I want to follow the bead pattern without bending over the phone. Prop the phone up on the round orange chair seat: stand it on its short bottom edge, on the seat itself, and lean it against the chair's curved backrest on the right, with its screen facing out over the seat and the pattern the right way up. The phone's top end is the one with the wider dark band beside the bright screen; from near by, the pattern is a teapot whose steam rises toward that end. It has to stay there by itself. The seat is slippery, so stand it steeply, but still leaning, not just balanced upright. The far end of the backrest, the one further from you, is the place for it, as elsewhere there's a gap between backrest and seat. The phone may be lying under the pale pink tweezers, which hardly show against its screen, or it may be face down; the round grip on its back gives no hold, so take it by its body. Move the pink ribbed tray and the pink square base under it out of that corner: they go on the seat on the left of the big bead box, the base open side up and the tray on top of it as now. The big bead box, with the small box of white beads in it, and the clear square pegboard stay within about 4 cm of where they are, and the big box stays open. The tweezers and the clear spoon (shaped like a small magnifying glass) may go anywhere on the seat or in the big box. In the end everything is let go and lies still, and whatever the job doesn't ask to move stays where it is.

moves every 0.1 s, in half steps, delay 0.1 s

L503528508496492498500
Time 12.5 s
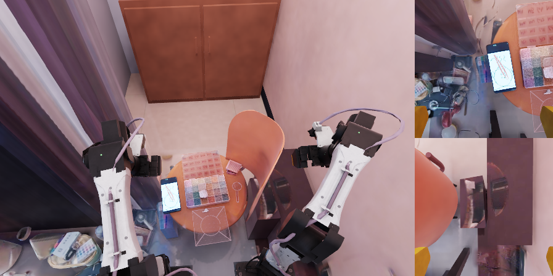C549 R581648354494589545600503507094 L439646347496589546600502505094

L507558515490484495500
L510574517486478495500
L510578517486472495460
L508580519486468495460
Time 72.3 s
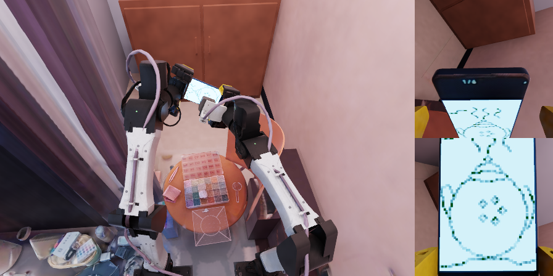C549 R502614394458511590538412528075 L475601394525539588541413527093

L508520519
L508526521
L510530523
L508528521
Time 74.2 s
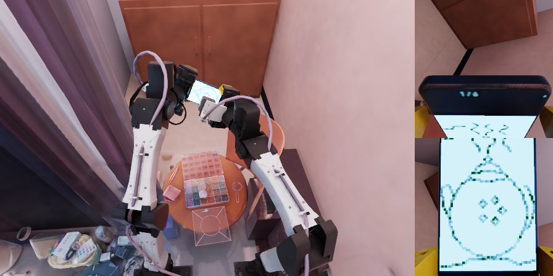C549 R502614394458511590538412528075 L478604398525540588540413528093

L500500500502500500460
L498502496500500500460
L497500494500498500460
L495500493500498502460
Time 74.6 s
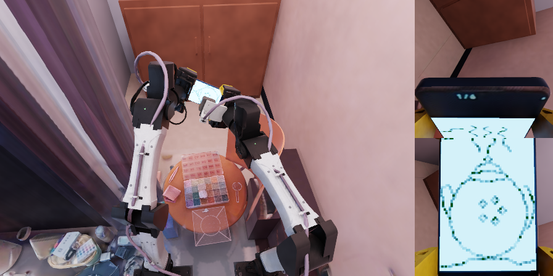C549 R503614394459511590537411528075 L478604399526539588540412527075

L495500493
L495500493
L495500493
L495500493
L495500493
L495500493
L495500493
L496498496
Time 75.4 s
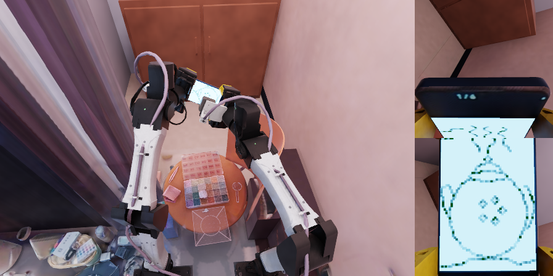C549 R502614394458511590537411528075 L478604399525539589540412527075

L498498496
hold
hold
hold
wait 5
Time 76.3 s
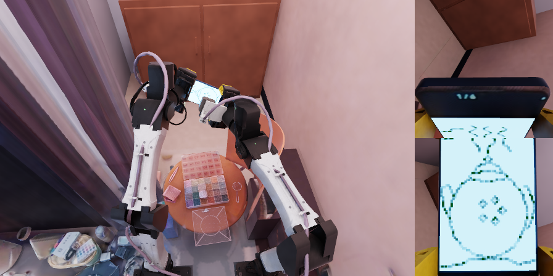C549 R502614394457511590537412528075 L478604398524539589540413528075

hold
hold
R502500500500502500520
R502500500500502500520
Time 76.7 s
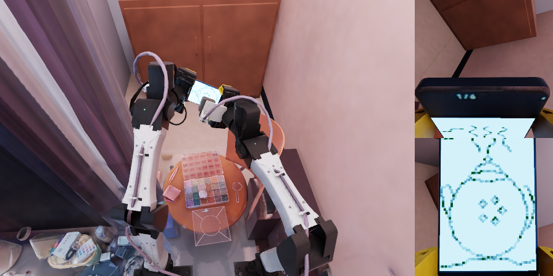C549 R502614394457511590537412528076 L478604398524539589540413528075

R502500500500502500517
R502504500501500494500 L504492502
R502504500501500492500 L504492502
R500504500503500490500 L504492502
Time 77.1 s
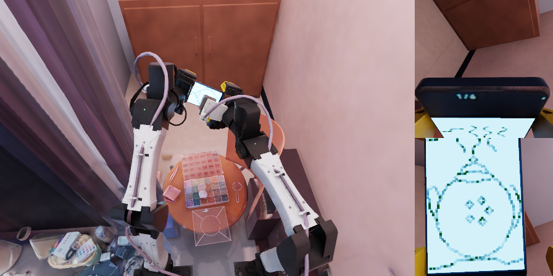C549 R502614394458510590541414529093 L477605398523541588541414529075

R518508484503500490500 L497492506
R537510468503500490500 L493490509
R553512451501500492500 L498498516506506503490
R562514444501504494500 L502508522509508511490
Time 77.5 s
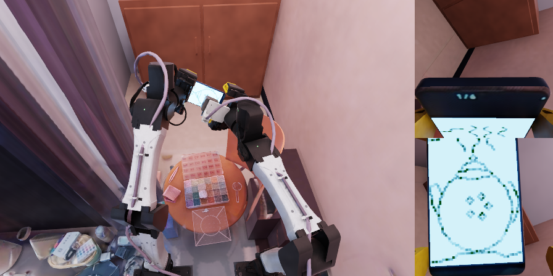C549 R506612390459507591543414527094 L479604398526540588542413527075

R560520448498506496500 L509530525512512523490
R549538455492506499500 L520546518513516529490
R543544472488508501500 L528542499515520534490
R542544484486510501500 L536524480520524536490
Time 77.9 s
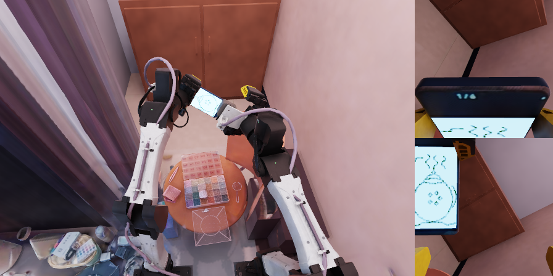C549 R516606380464500593549415519094 L480616405526543586554419524075

R541534494486512503500 L544510464524526537490
R542528500488512503500 L542510460524526539490
R541522508488514503500 L542520460522526538490
R543512510490514503500 L542528462520526538490
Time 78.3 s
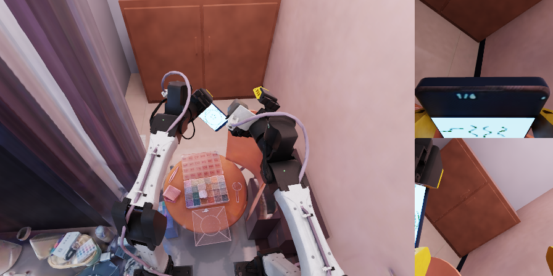C549 R523603377470497595557420516094 L488626402531543585572431509075

R529514511490510499500 L527510471515516526490
R531500509494510499500 L525510470516516524490
R533496507496512502500 L527510471522518524490
R529502507494510497500 L521502470518514520490
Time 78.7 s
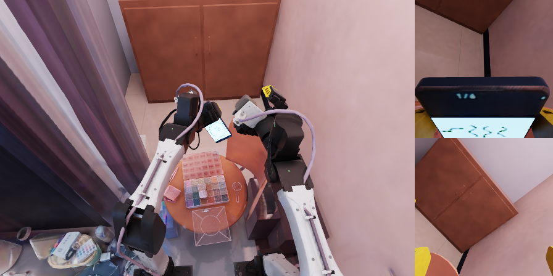C549 R529601377476496597563424513094 L495635398534546582583444497075

R532502505494512499500 L527512471518516522490
R536500502494514499500 L529518471520518524490
R532504503494512499500 L523510472518514520490
R534502499496512500500 L527518475518516522490
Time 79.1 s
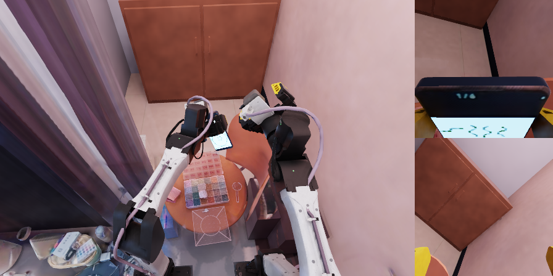C549 R534597376482493598569428507094 L501645394536548580589458484075

R538502498494514501500 L528520479522516524490
R532506499494512499500 L522512480520514520490
R534502497494512499500 L528520483520514522490
R538500498494514501500 L531522489522516522490
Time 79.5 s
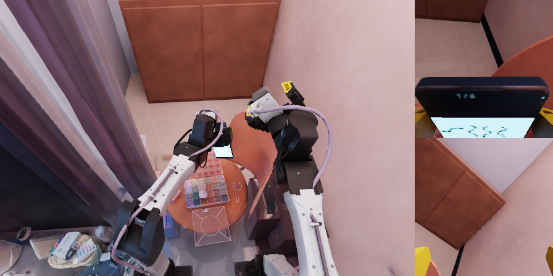C549 R539593374488491599573432503094 L506654392538547580592471473075

R534504501494512499500 L527516489518512520490
R534502501494512501500 L533528493516514522490
R538500502494514501500 L540538502518514524490
R534502505492512499500 L536540506514512522490
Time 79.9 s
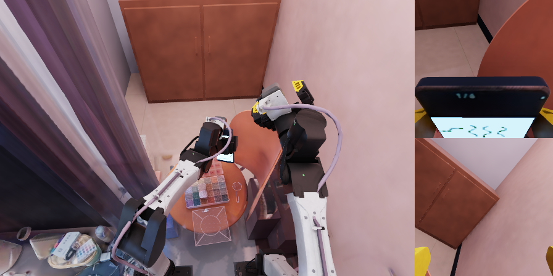C549 R544590372494489599577436498094 L511658390540545580592484464075

R531506507492512499500 L536560504506512525490
R529510511490510499500 L534560503506510523490
R527514515490510497500 L534550505508510519490
R520520518488508495500 L522534502505508513490
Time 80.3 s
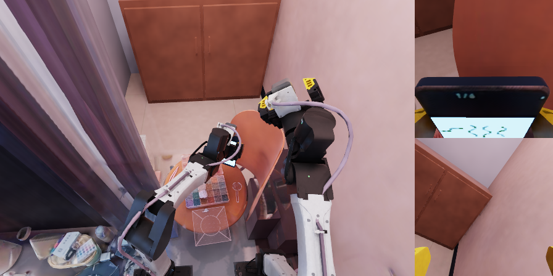C549 R548586370499486599580441492094 L518667390540547578590497456075

R514528522487506493500 L514530501501504506490
R512532523487504493500 L510524501
R509534525487504491500 L512526499500500500490
R509534525487504491500 L510528497
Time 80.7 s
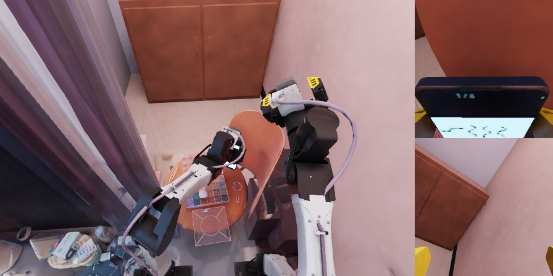C549 R549584369501485599581442490094 L521671390541548577588502452075

R508534525485504488500 L508524499498500500490
R508534525485504488500 L506520501
R508534525487504489500 L508518501
R508534523487504489500 L508520501498500498490
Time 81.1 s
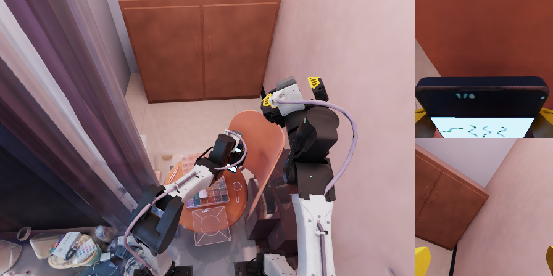C549 R549584369501485599581443490094 L522675389541550576587503452075

R508534523487504489500 L508518499
R508534523487504489500 L506512501
R506534525487502489500 L504506500
R506534525487502489500 L504504502
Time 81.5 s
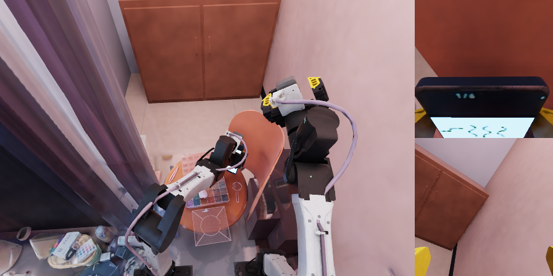C549 R549584369502485599581443490094 L522677389541551576587503451075

R506534525487502489500 L502504502
R506534525487502489500 L502504502
R506534523487502489500 L502504502
R504532521487502489500 L502504502
R503524514491502491500 L502504502
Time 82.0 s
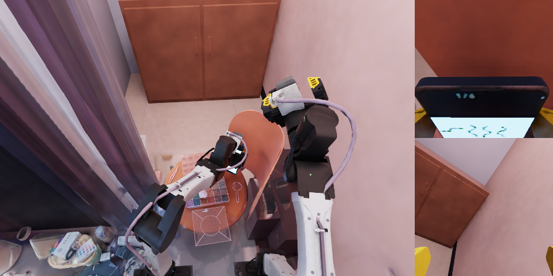C549 R550586371502487599581442491094 L523677389541551576587503451075

R501518510493502491500 L502504500
R501516510493502491500
R501516508493500491500
R501516508493500493500
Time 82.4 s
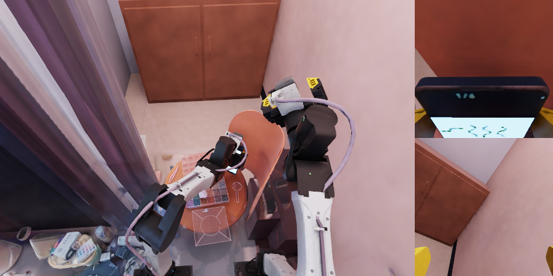C549 R550587371502488599580441491094 L523678389541551576587503451075

R501514508495500493500
R499514508495500493500
R499514508495500493500
R499514508495500493500
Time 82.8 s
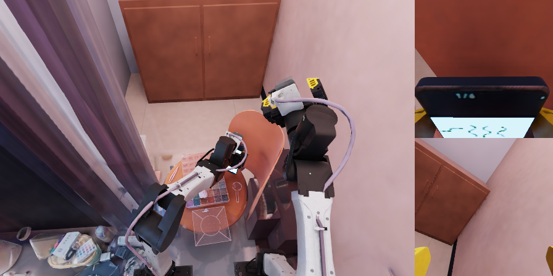C549 R550587371502489599580441491094 L523678389541550576587502451075

R499514508495500493500
R499514508495500493500
R499512508495500493500
R499512508495500493500
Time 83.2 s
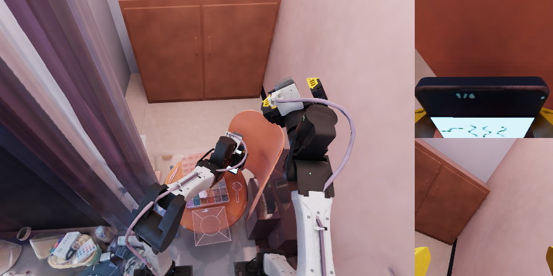C549 R550587371502489599580441491094 L523678389541550576587502452075

R499512506495500493500
R499510506497500494500
R500508504496500496500
R500510504496500496500
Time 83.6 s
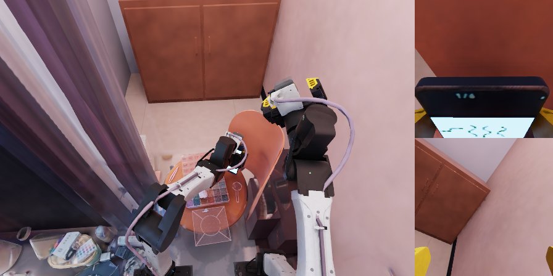C549 R550587372502489599580440492094 L523678389541550576587502452075

R500510504496500496500
R500510504496500496500 L507516509
R500510504496500496500 L514534520
R500510504496500496500 L516548522
R500510504 L514546518
R500508504 L511524513
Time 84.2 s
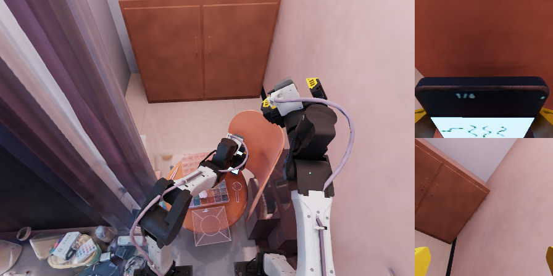C549 R550587372502489599579439492094 L525684392541551576587502451075

R500508504 L509512511
R500506504 L505510511
R500506504 L503512510
R500506504 L501508506
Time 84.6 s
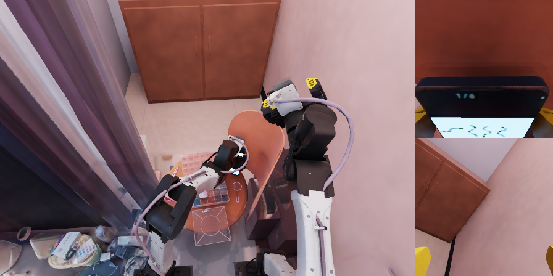C549 R550588372502490599578439492094 L526688393542551576587502451075

R500506504 L501510506
R500506504 L501510506
R500506504 L501514506
R500506504 L501516506
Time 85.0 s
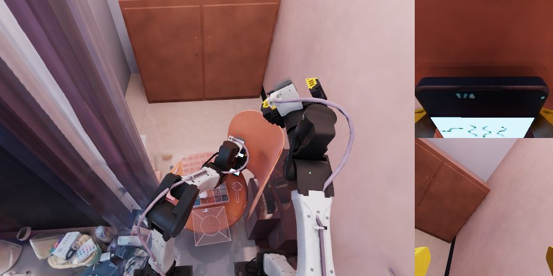C549 R550588372502490599578439492094 L527690394542550576587502451075

R500506504 L500510504
R500504502 L498506502
L498506500
L498506500
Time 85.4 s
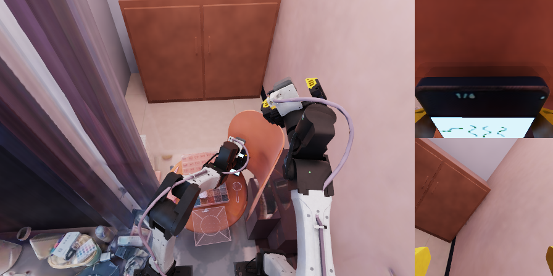C549 R550588372502491600578439492094 L527691395542550576587502451075

L498506500
L498506500
L498506500
L498506500
L498506500
L498506500
L498506500
L498506500
L498504500
L498504500
L498504500
L498504500
L498504500
L498504500
L498504500
L498504500
L498504500
L498504500
L498504500
hold
L498504500
L498504500500500502520
L498504500500500502520
L498504500500500502516
hold
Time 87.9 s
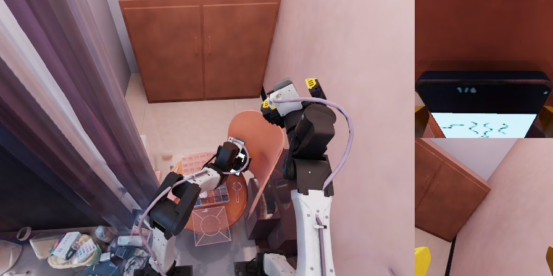C549 R550588372502491600578438492094 L527692395541550576588502452093

L502492500
L502492500
L497474492504502496500
L491456485507502495500
L483450470509502495500
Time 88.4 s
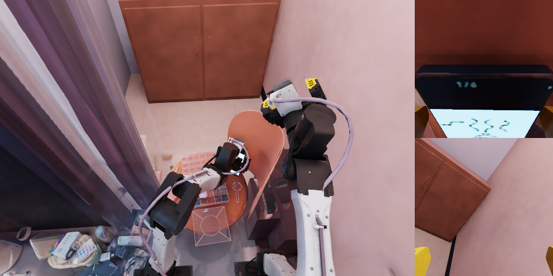C549 R550588372502491600578438492094 L526694394540552576588502452093

L478432464513502491500
L466416454517502490500
L457416447519502488500
L466428460517502490500
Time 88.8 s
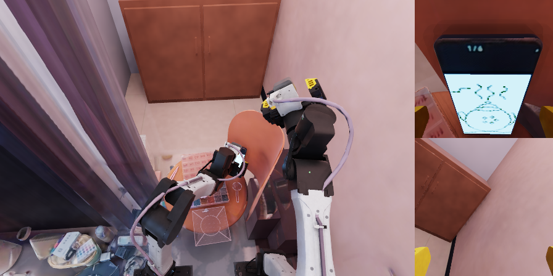C549 R550588372502491600578438492094 L522691387541550577588502452093

L464430462517504490500
L458434461519504488500
L452432457519502488500
L469436471517504490500
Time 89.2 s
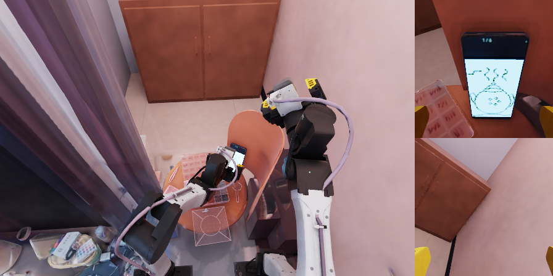C549 R550588372502491600578438492094 L515685380542543580588502453093

L477442473517504492500
L478450476515504491500
L476454475513504493500
L478452480513504491500
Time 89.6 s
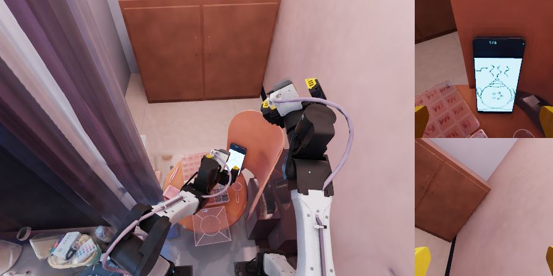C549 R550588372502491600578438492094 L510681375543538582588502453093

L484454482513504493500
L486460484513504493500
L487460487513506493500
L487462487511504495500
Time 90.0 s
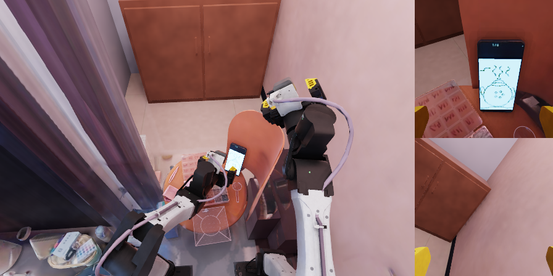C549 R550588372502491600578438492094 L507678372544534583588501453093

L487460485511504495500
L491462487511504495500
L493468491509504495500
L497472494508504497500
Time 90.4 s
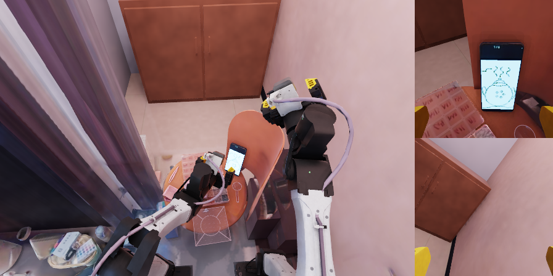C549 R550588372502491600578438492094 L506677371544532584588501453093

L496470496508504497500
L498468496508504497500
L498468496509504495500
L498468496509504495500
L498468496509504495500
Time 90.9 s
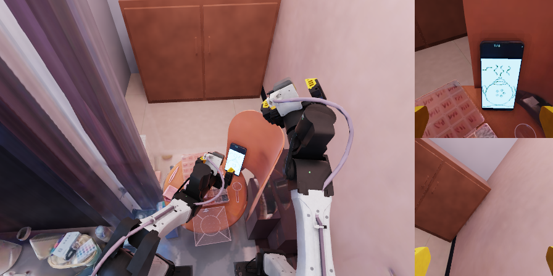C549 R550588372502491600578438492094 L506677371544532584588501453093

L498468498508504497500
L498468498509504495500
L498468498509504495500
L498468496509504495500
L498470496506504497500
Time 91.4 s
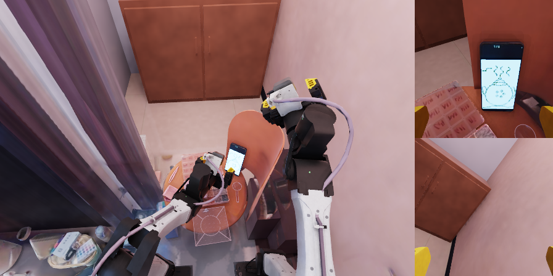C549 R550588372502491600578438492094 L506677371544532584588501453093

L498470496506504497500
L498470498508504497500
L498470498506504497500
L498470496506504497500
L498470498506504497500
L498470498506504497500
L498470498508504497500
L498470498508504497500
L498470498506502497500
L498470496507502495500
L498470498507502495500
L498470498507504495500
L498470498506504497500
L498470496506502497500
L498470496507502495500
L498470498507502495500
L498470496507504495500
L498470496506502497500
L498470496506502497500
L498470498509502495500
L500470498507504495500
L500470496506504497500
L498470496506502497500
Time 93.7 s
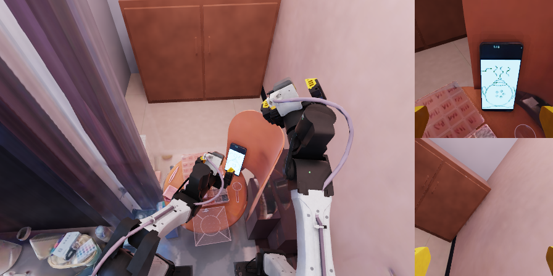C549 R550588372502491600578438492094 L506677371545532584588501452093

L498470498506502497500
L498470498506502497500
L498470496506504497500
L498470496507504495500
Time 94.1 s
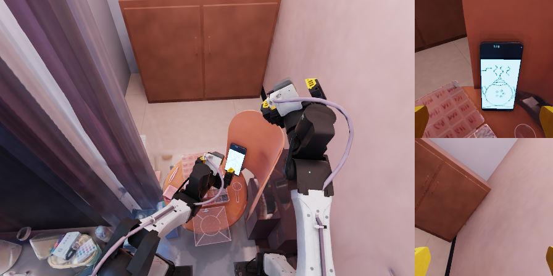C549 R550588372502491600578438492094 L506677371545532584588501452093

L498470498507502495500
L498470498506502497500
L498470498506502497500
L498468498509502495500
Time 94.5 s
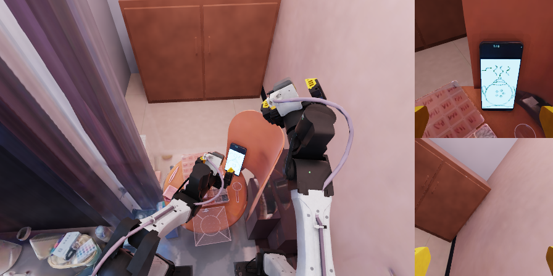C549 R550588372502491600578438492094 L506677371545532583588501452093

L498468498509502495500
L498470498506502497500
L498470496506502497500
L498470498506502497500
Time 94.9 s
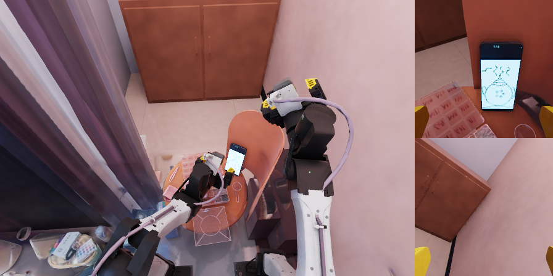C549 R550588372502491600578438492094 L506677371545532584588501452093

L498470496506504497500
L500470496507504495500
L500470498507502495500
L498470498506502497500
L498470498506502497500
L498470498507502495500
L498470498507502495500
L498470498506502497500
L498470498506502497500
L498470498507502495500
L498470498507502495500
L498470498506502497500
L498470498506502497500
L498470498507502495500
L498468498507502495500
L498470498506502497500
L498470498506502497500
L498468498509502495500
L500470498507504495500
L500470496506504497500
L498470498506502497500
L498468498509502495500
L498470498506502497500
done
